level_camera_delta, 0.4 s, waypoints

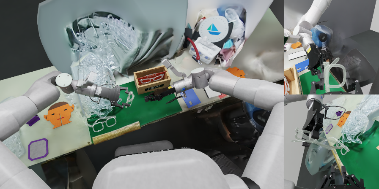R 26 693 256, -92 26 -28, 0 74 68, 15. L -62 624 230, 97 19 -18, -19 1 -98, 46. Camera 844, 0 93 37, 100 0 0

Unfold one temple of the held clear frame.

R497503480489508509501 L499497499484485492454
